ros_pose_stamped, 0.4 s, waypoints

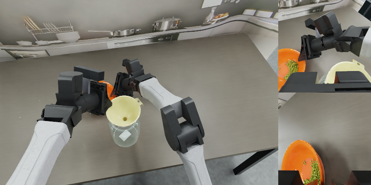R 540 23 42, 49 54 -69, 0 -79 -61, 27. L 393 41 210, 58 -58 -57, -58 -79 21, 4. Camera -1 2 824, 57 -10 -82, -17 -99 0
right_pose: {position: {x: 0.5402, y: 0.0233, z: 0.0424}, orientation: {x: -0.915, y: 0.081, z: -0.238, w: 0.315}}
right_gripper: {position: 0.0274}
left_pose: {position: {x: 0.3928, y: 0.0414, z: 0.2100}, orientation: {x: 0.855, y: -0.231, z: 0.402, w: 0.233}}
left_gripper: {position: 0.0037}

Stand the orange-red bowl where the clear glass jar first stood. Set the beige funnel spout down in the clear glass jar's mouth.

right_pose: {position: {x: 0.5429, y: -0.0133, z: 0.0887}, orientation: {x: -0.908, y: 0.071, z: -0.264, w: 0.318}}
right_gripper: {position: 0.0270}
left_pose: {position: {x: 0.3937, y: 0.0453, z: 0.1841}, orientation: {x: 0.857, y: -0.235, z: 0.400, w: 0.226}}
left_gripper: {position: 0.0000}
